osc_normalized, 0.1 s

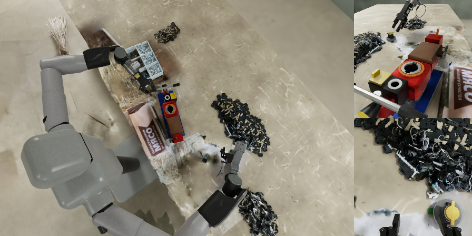R 610 -324 90, 51 33 -79, 56 -83 1, 56. L 445 195 107, 17 -90 -41, -98 -18 0, 25. Camera 336 -203 1046, 15 20 -97, 83 -56 1

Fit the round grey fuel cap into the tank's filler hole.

[0.035, -0.089, -0.017, 0.019, -0.013, -0.044, -0.59, 0.000, 0.000, 0.000, 0.000, 0.000, 0.000, 0.26]
